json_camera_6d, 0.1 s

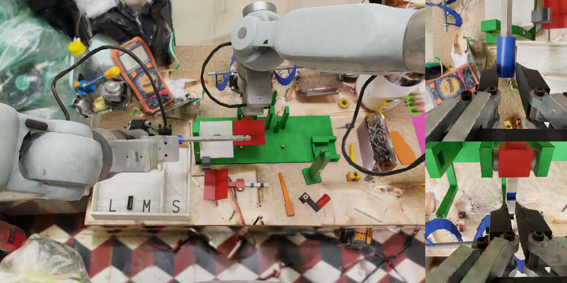R 83 -110 902, 0 19 98, -100 2 0, 8. L -91 -3 738, 32 -10 94, 1 100 10, 18. Camera 844, -1 -44 -90
{"right": {"position": [0.083, -0.110, 0.902], "rotation": [0.024, 0.981, -0.192, -1.000, 0.024, -0.001], "gripper": 0.008}, "left": {"position": [-0.091, -0.003, 0.738], "rotation": [0.947, 0.017, -0.320, 0.015, 0.995, 0.098], "gripper": 0.018}}

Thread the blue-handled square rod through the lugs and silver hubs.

{"right": {"position": [0.083, -0.110, 0.902], "rotation": [0.024, 0.981, -0.191, -1.000, 0.024, -0.001], "gripper": 0.000}, "left": {"position": [-0.110, -0.025, 0.754], "rotation": [0.948, 0.037, -0.318, 0.015, 0.987, 0.158], "gripper": 0.011}}
